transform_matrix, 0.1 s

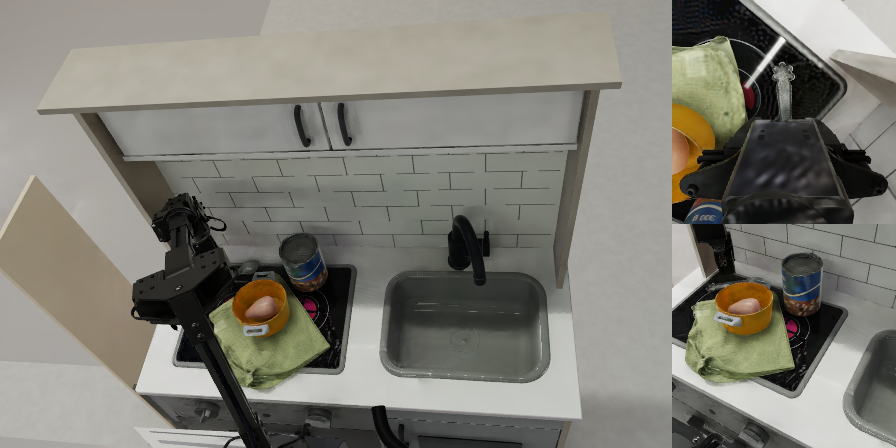R 332 168 116, 3 0 -100, 80 60 2, 34. Camera -201 -239 927, 59 21 -78, 12 -98 -18
matrix: -0.597 0.802 0.032 0.332 0.802 0.597 -0.003 0.168 -0.022 0.024 -0.999 0.116; gripper: 0.034

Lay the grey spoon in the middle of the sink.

matrix: -0.611 0.791 0.031 0.333 0.791 0.612 -0.006 0.174 -0.024 0.020 -1.000 0.108; gripper: 0.033
